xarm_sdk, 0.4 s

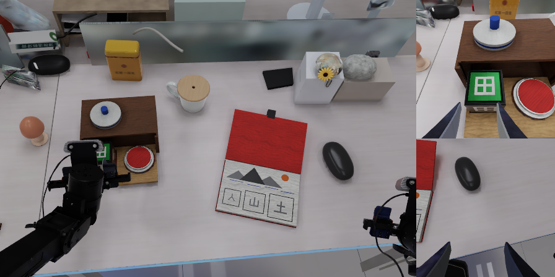R 233 -430 169, 63 -14 -77, -21 -98 0, 59. L 407 204 99, 84 6 -53, 6 -100 -2, 41. Camera 30 15 865, 49 -9 -86, -7 -100 7
right.set_servo_cartesian([232.7, -429.9, 168.9, 179.8, -40.1, -12.2])
right.set_gripper_position(574)
left.set_servo_cartesian([407.3, 203.7, 99.4, -177.9, -57.9, 1.4])
left.set_gripper_position(397)

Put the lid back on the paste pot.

right.set_servo_cartesian([232.8, -429.8, 169.1, 179.8, -40.1, -12.3])
right.set_gripper_position(578)
left.set_servo_cartesian([457.8, 195.1, 119.4, -178.9, -45.6, 1.9])
left.set_gripper_position(385)
